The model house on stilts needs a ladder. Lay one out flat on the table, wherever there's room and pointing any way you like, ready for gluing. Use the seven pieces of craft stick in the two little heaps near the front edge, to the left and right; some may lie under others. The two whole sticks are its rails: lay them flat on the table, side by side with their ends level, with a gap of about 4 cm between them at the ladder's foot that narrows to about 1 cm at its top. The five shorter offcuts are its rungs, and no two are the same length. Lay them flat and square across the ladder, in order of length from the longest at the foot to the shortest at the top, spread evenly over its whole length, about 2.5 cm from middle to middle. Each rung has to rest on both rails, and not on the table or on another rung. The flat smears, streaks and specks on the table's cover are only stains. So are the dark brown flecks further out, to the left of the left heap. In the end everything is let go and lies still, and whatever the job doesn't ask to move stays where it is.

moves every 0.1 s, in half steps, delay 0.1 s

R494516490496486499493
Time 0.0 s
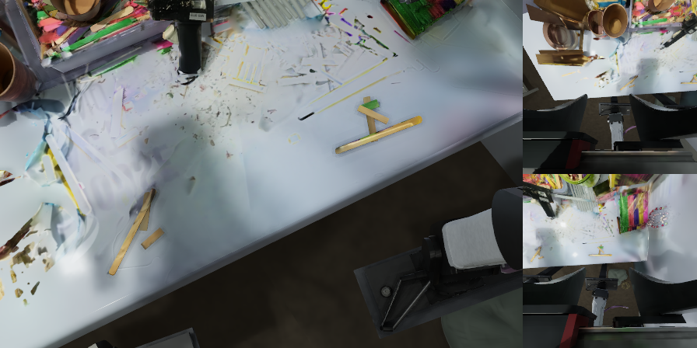C576 R538644340483590540593502537087 L409642291484589543593500536087

R489534480493474496493
R477570461486446492481
R468588450486424490484
R462598442487408488477
R461600444489400487485
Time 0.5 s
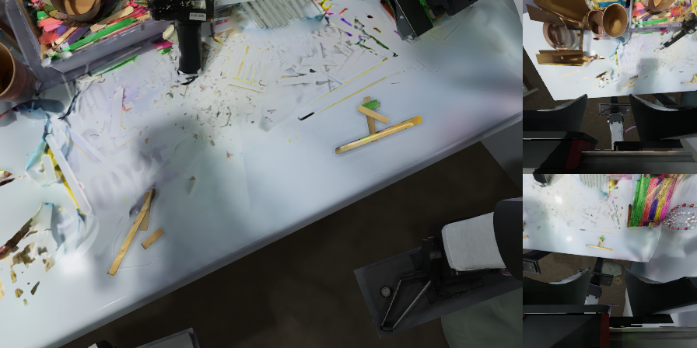C576 R536658334480595524581502559062 L409642291484589543593500536087

R464602447492398483476
R468604450494398484484
R473606454499398481483
R478608457501398480491
R484610460504400476495
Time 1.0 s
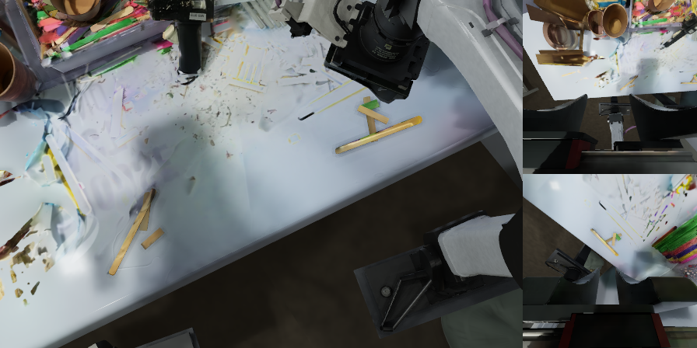C576 R528683322484599500529504596029 L409642291484589543593500536087

R487610463507400475500
R493594471509414475500
R498580477508426477500
R503560490506452485500
R507548496503474490500
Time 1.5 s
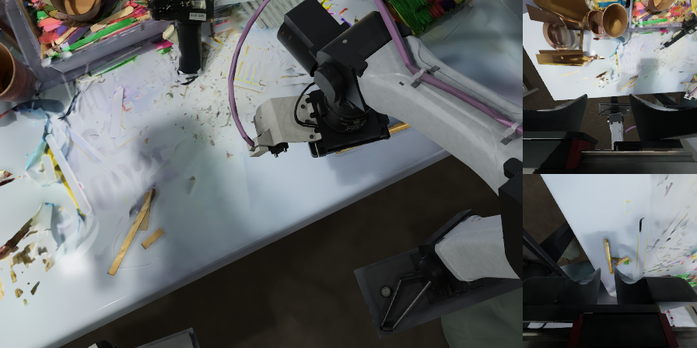C576 R523705314499600498469502595027 L409642291484589543593500536087

R508532500502488494500
R504526499501494496500
R502516499
R503510497
R503506497
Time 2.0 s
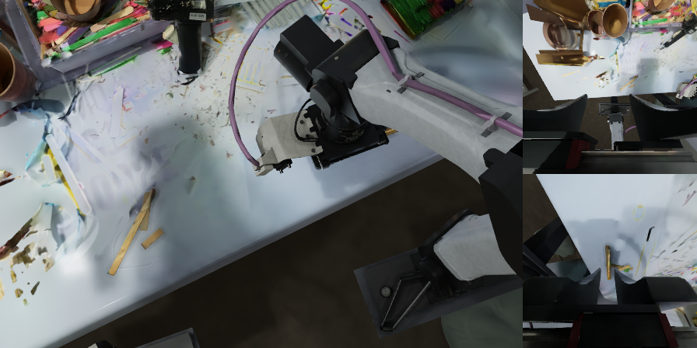C576 R524709315501600499465501594027 L409642291484589543593500536087

R501506496
R501506496
R501504496
hold
hold
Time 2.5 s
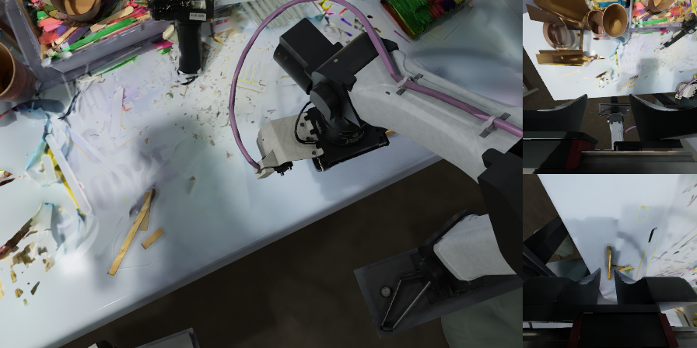C576 R524710314502600499465502593027 L409642291484589543593500536087

hold
hold
R498510501
R498518501500498500500
R500522500
R503522497
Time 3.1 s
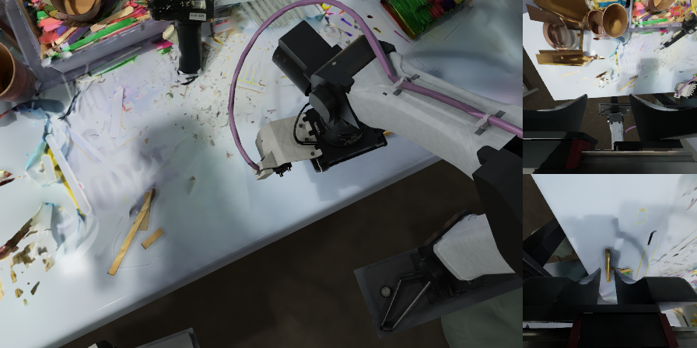C576 R524712315501600499464501593027 L409642291484589543593500536087

R501520498
R501516498
R501510498
R502504499
hold
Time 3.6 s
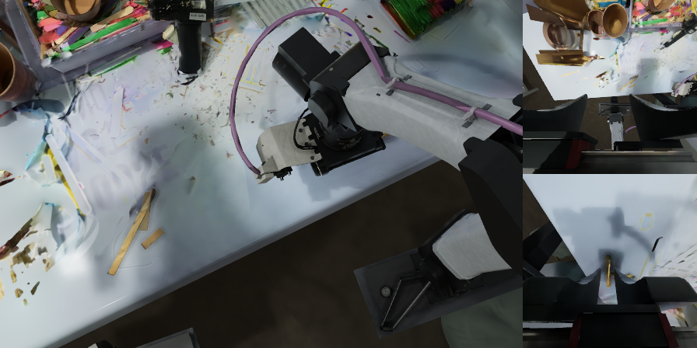C576 R524715315502600499463501593027 L409642291484589543593500536087

hold
R501504498
R501508498
R502508499
R503508497
R503508497
R503508497
R503508495
R503508495
R503508495
R503506495
R503506495498500499487
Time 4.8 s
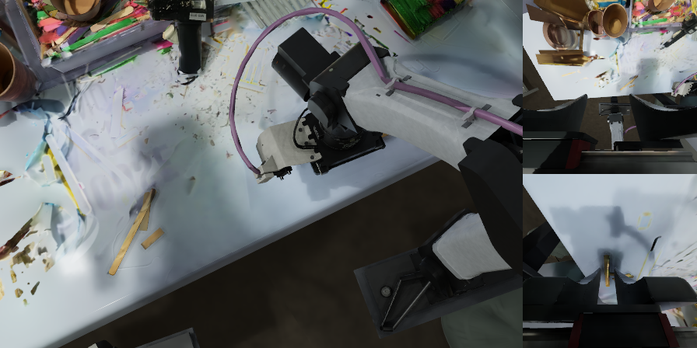C576 R524715315502600501463500593026 L409642291484589543593500536087

R503506495498500499487
R504506491496500499489
R505506489494502500500
R503506488494502500495
R503506488494502500500
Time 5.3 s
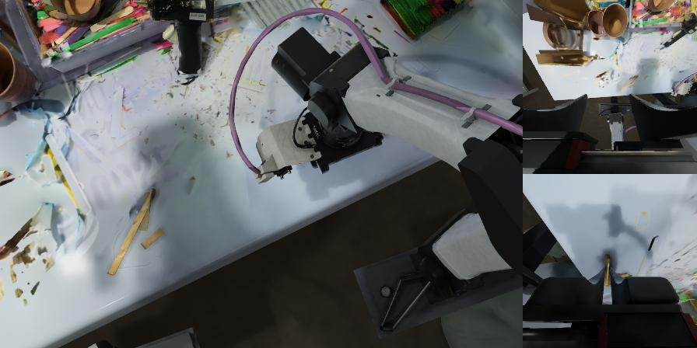C576 R524715316502600502462499593010 L409642291484589543593500536087

R503506488494502500491
R503506488494502500492
R503492488494502500492
R503476488494502500492
R474458489495516503492
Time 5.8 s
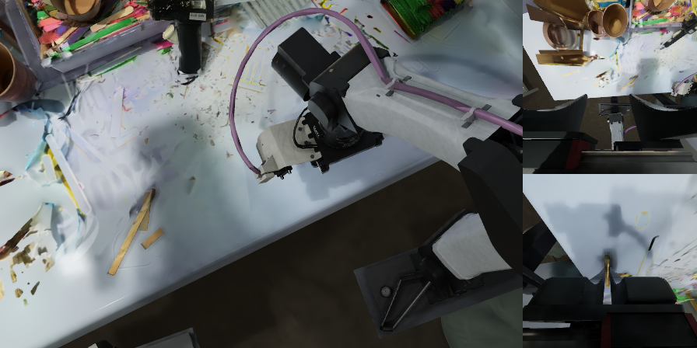C576 R525715314504600499462503592008 L409642291484589543593500536087

R437440504502530507492
R382436514510552509492
R355446509508568508492
R345464498507580506492
R344474494507586506492
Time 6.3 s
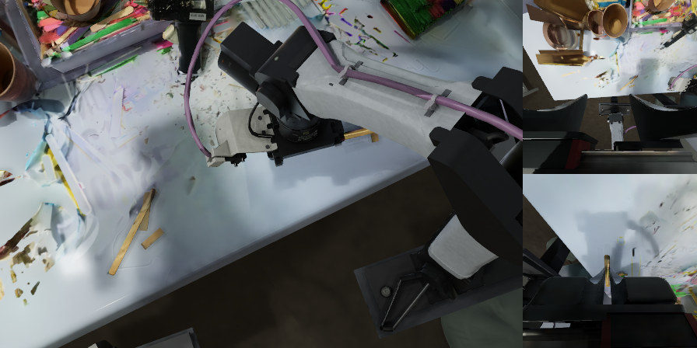C576 R506708314505600498484502599008 L409642291484589543593500536087

R342486493505590505492
R342494493505590505492
R363502495504580507492
R384508492506570508492
R427510495505550505492
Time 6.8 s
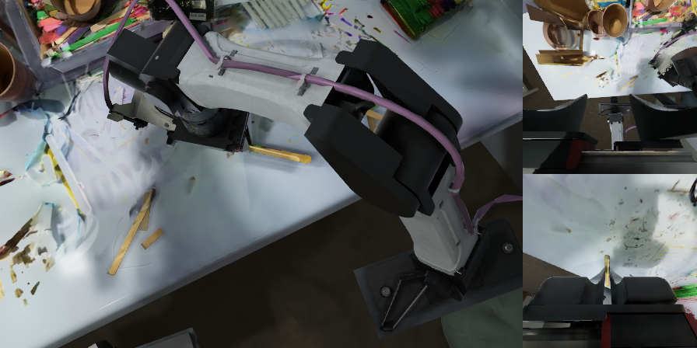C576 R480711313504600498525500597008 L409642291484589543593500536087

R457514499505532505492
R476508506505520505492
R477506508504512507492
R484502506503508505492
R488500505503506503492
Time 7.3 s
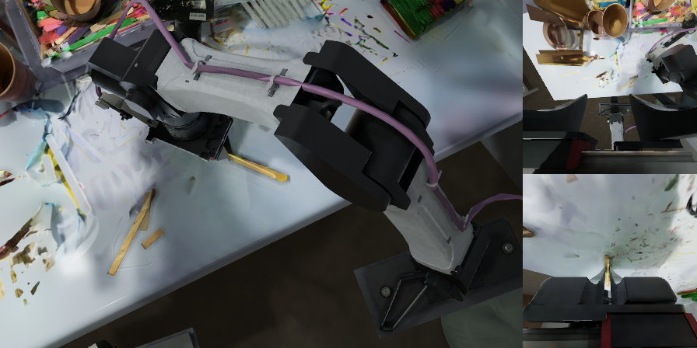C576 R475715312504600499540500591008 L409642291484589543593500536087

R489496503
R489496503
R488496505
R488496505
R490496506
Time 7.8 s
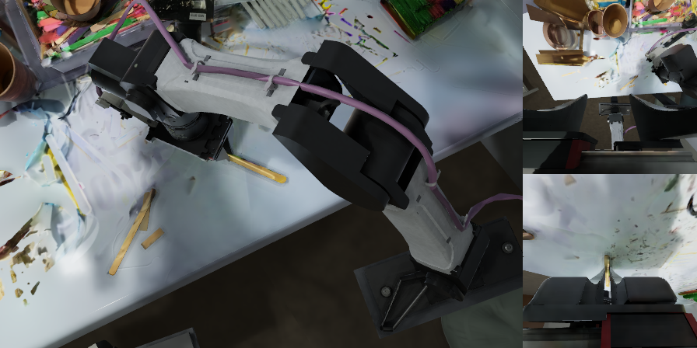C576 R475715312504600499542500591008 L409642291484589543593500536087

R490494506
R491494504
R491494504
R491494504
R493496504
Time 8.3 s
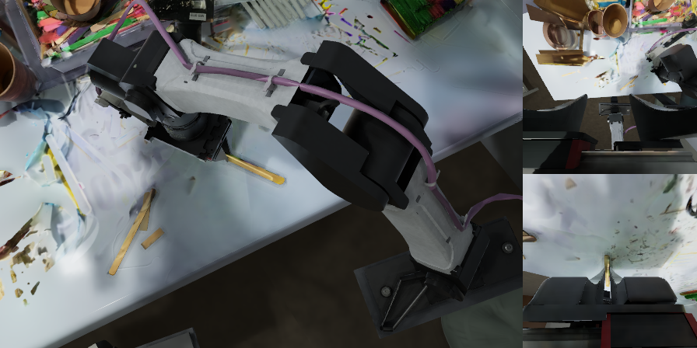C576 R474715312503600499543500590008 L409642291484589543593500536087

R497498503
hold
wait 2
R500500500500498500514
R500500500500498500510
R500500500500498500507
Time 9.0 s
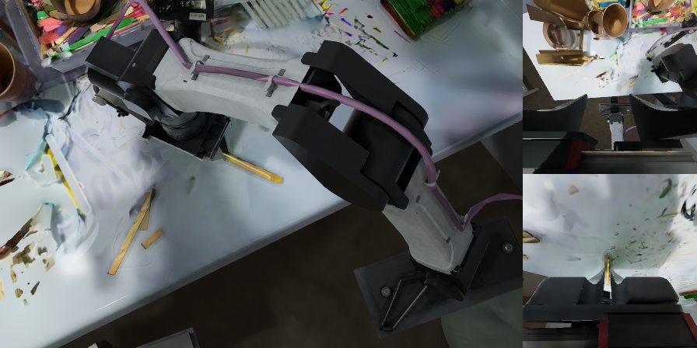C576 R474714312503600499543500590019 L409642291484589543593500536087

hold
hold
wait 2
R500484500 L513516497496506499493
R500470500 L526534495492514498493
R526456505500500500500 L549568488485528496481
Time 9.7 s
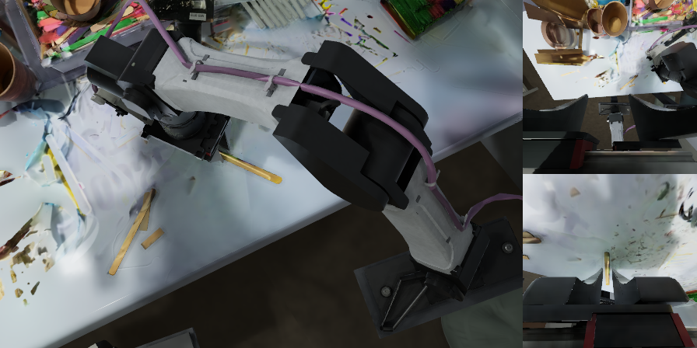C576 R473713313502600500542499591018 L411646291486591540594499535081

R554448508 L562588483481540495485
R595444517499504502500 L570602479478546496477
R629442528501506502500 L569608483478550498484
R648456533501506502500 L567612482477550500476
R651472530 L561612481475550500484
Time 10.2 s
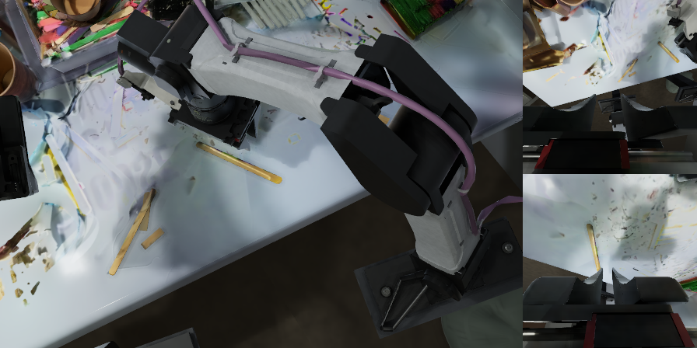C576 R490705317502600499545500589018 L425668288500597526600498507043

R651488525498500499500 L555614479474550504483
R646494526 L551616480476550506491
R645504524499498502500 L548620482475550508495
R643508523 L544624481471548509500
R624514516 L534610482473542509500
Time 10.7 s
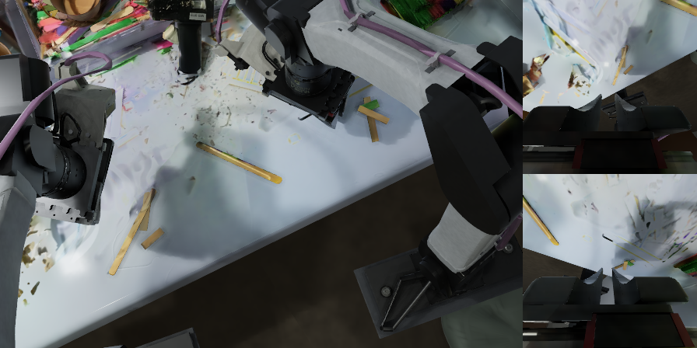C576 R516705323502600498550500587018 L437691286505599510597498477027

R605518511502492501500 L524592481477536510500
R564524502502492501500 L509566488487524509500
R535528495500494500500 L500548492494514507500
R518524488 L495534495497506503500
R516522486 L495526495497504503500
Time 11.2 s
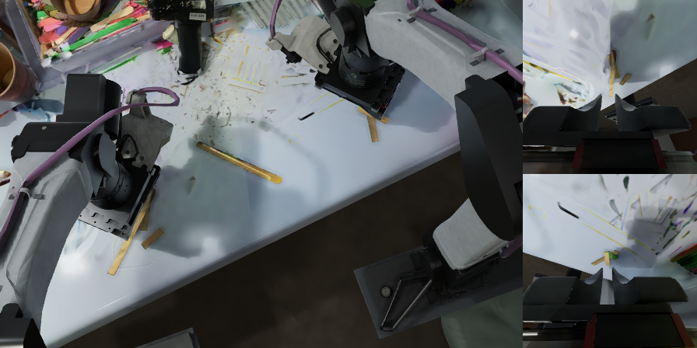C576 R530710327501600500547499588018 L442708284502600499592498460027

R517516484 L497518495497504503500
R517512484 L497512495
R517510484 L497508497
R517510484 L497508497
R512506487 L497508497
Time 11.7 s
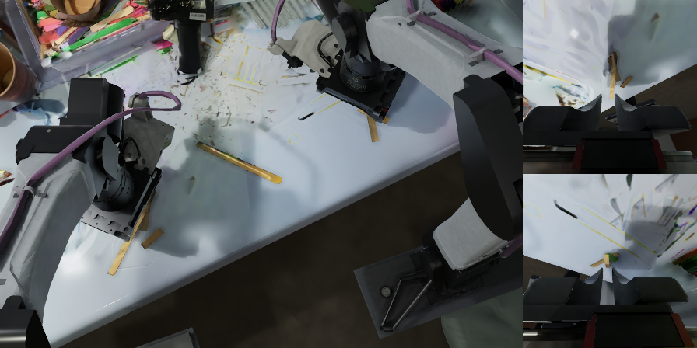C576 R531712325501600499547500588018 L441709283501600499592498460027

R506502493 L499506498
hold
hold
hold
hold
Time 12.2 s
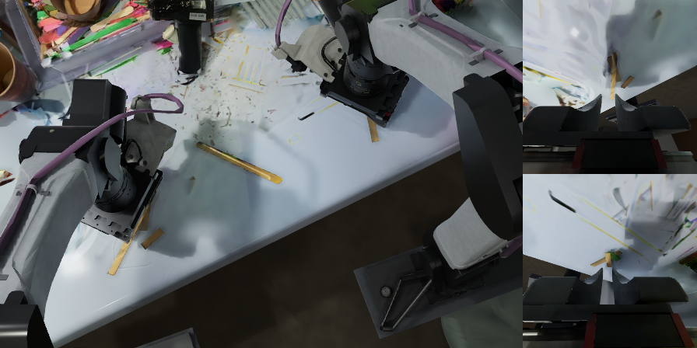C576 R532713325502600498548501588018 L441710283500600498591499459027

hold
L506498491500502500500
L514498485500506500500
L513502489
L507506498
L501504502
L499504502
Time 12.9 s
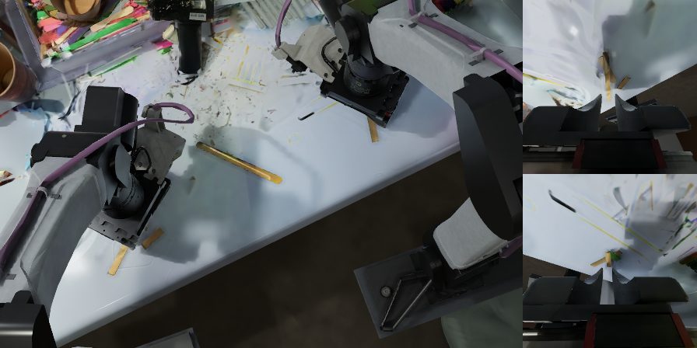C576 R532713325502600498548501588018 L443712281500600497590498456027

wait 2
L500496500
L501496502
L501496502
L501496502
L501496502
L501496502
L501496502
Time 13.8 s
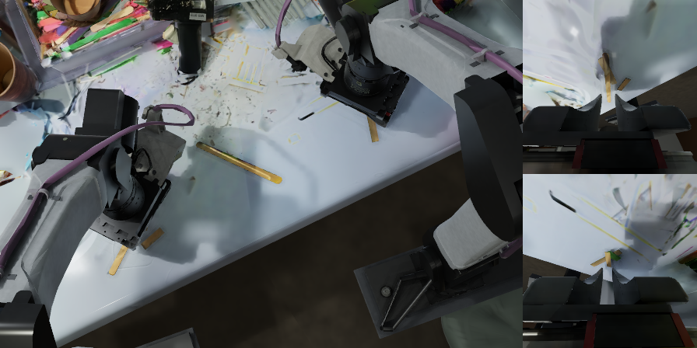C576 R532712325502600498548501588018 L443712281500600497590499456027

hold
hold
hold
L501508502
L502518507501498498500
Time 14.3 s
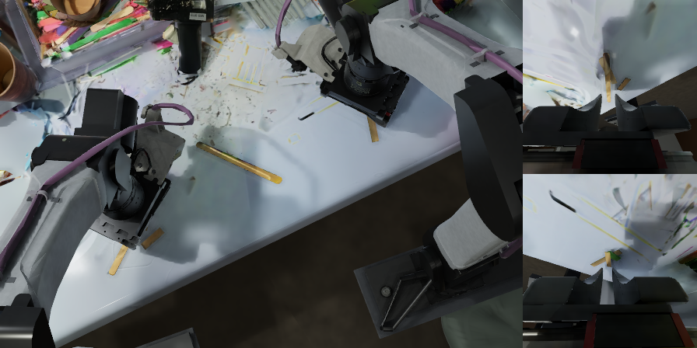C576 R532712325502600498548501588018 L443712282500600499590499456027

L501522502
L500526494494498498500
L499522489492498500500
L499516489492500500500
L501512490494500500500
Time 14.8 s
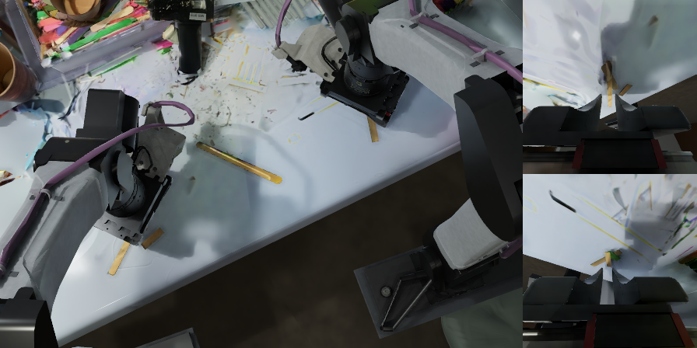C576 R532712325502600498548501588018 L443714283500600501590500457027

L500512492494500500500
L498510491494500500500
L500510492494500500500
L500508494
L500506494
L499506496
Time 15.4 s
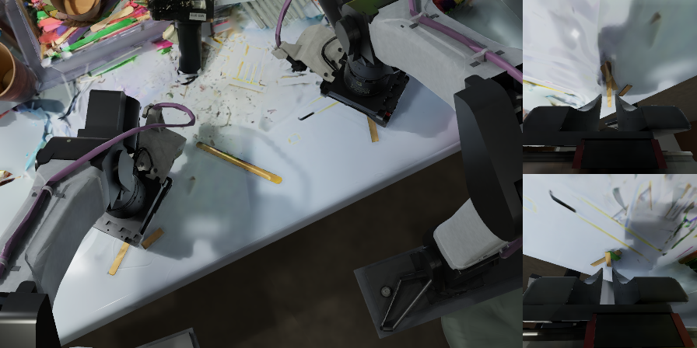C576 R532712325502600498548501588018 L443715283500600499590499457027

L499504496
L499504496496500499487
L499504496498500499487
L499504498498500501489
L497504497498500501495
L497504497498500501495
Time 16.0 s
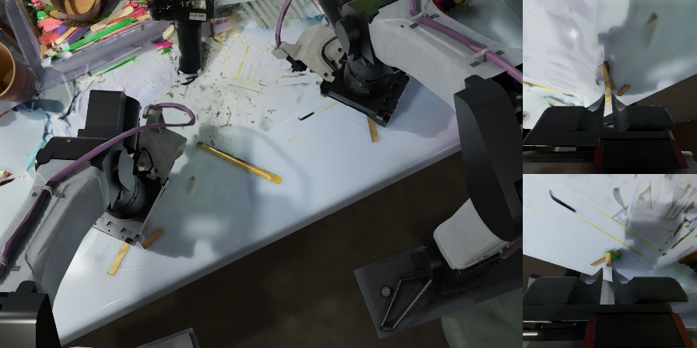C576 R532712325502600498548501588018 L444715282502600499591498458011

L496504499
L496504499499502502492
L494504498499502502492
L494490498499502504493
L494474498499502504493
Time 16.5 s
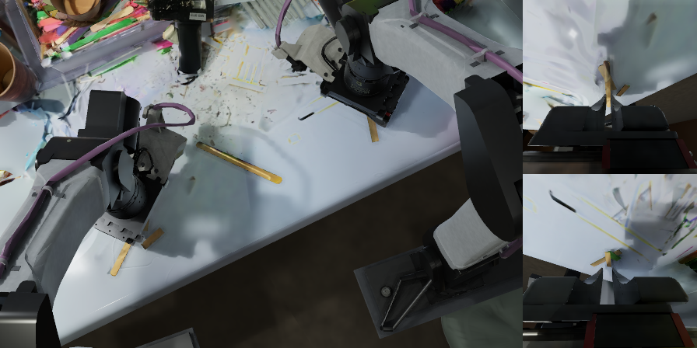C576 R532712325502600498548501588018 L444715282502600499591497458007

L507462506499520502493
L519450524504540501493
L544444551511566499493
L559444559511582497493
L571454560509592496493
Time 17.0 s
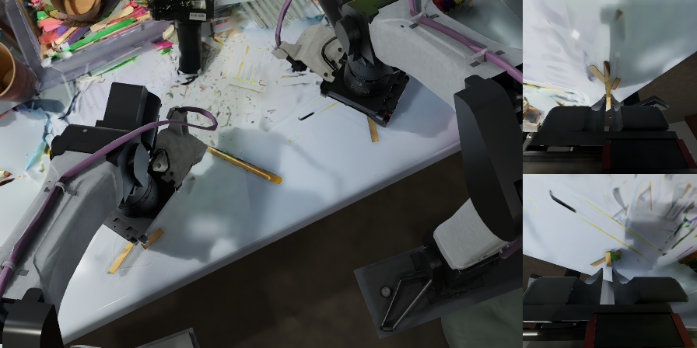C576 R532712325502600498548501588018 L450709284500600496576497435007

L573466559507596498493
L574478557504598499493
L574482555502598499493
L576488557502598499493
L578492558502600499493
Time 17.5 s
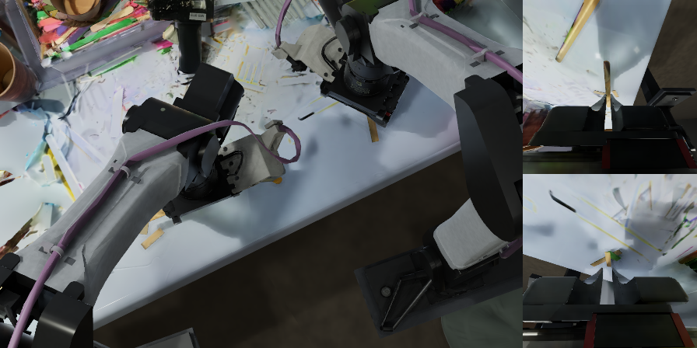C576 R532712325502600498548501588018 L466706293499600497525498403007

L567498551502588499493
L557502544502578499493
L535512532502552499493
L521518524504532499493
L513516522505518497493
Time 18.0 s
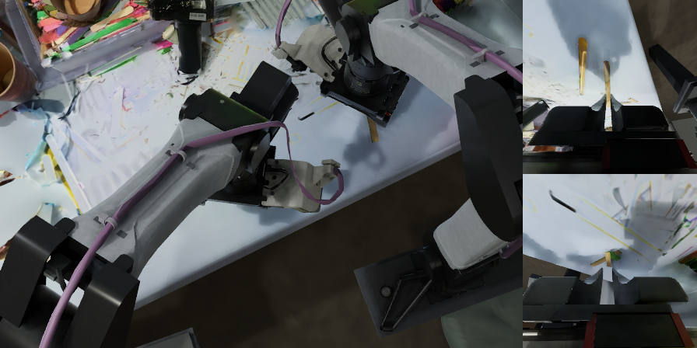C576 R532712325502600498548501588018 L475709298498600498484497401007

L506516510501510498493
L500514500498508501493
L499510498498506501493
L501506498
L500504500
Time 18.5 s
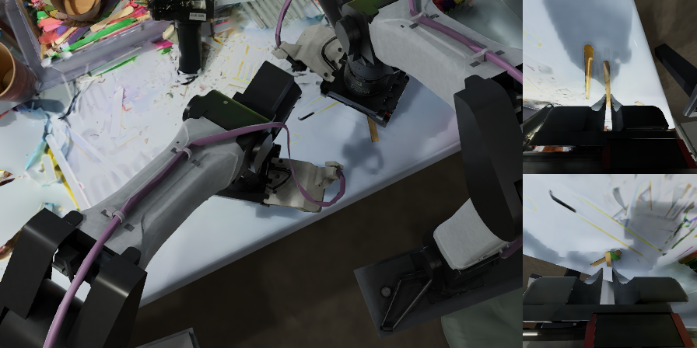C576 R532712325502600498548501588018 L476711300499600499481499402007

hold
hold
hold
hold
hold
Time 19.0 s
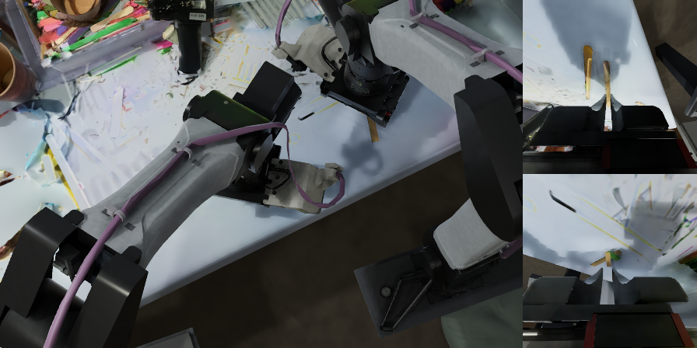C576 R532712325502600498548501588018 L476711300499600498479498402007

hold
hold
R493502504500492500500 L510502501500502500493
R486506507500486500500 L522504504500506500493
R488510507500486500500 L519508505
R490516508500490500500 L514506508
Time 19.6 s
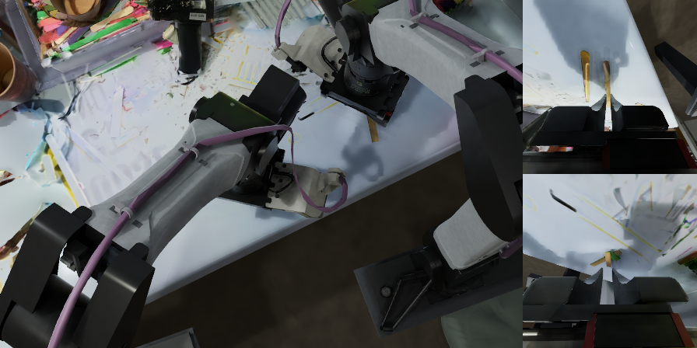C576 R532712325501600499545500589018 L478713299498600497476496403007

R490514506500492500500 L508498510
R492514500499494498500 L506494508
R493518496497496497500 L504498507
R495524497497496497500 L504500507
R495522495494496498500 L505500505
